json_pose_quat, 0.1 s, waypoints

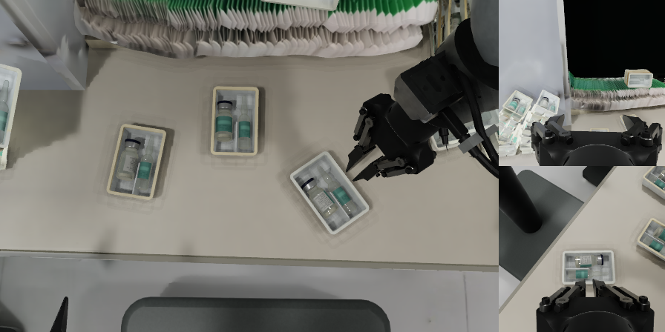R 438 -122 65, -20 28 -94, 82 57 0, 14. L 289 208 222, 94 -16 -30, -16 -99 0, 89. Camera 288 -3 714, 23 1 -97, 1 -100 -1
{"right": {"position": [0.438, -0.122, 0.065], "rotation": [0.155, -0.455, -0.873, -0.080], "gripper": 0.014}, "left": {"position": [0.289, 0.208, 0.222], "rotation": [0.048, 0.802, -0.068, 0.591], "gripper": 0.089}}

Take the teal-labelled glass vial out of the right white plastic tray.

{"right": {"position": [0.435, -0.115, 0.063], "rotation": [0.186, -0.445, -0.871, -0.093], "gripper": 0.055}}
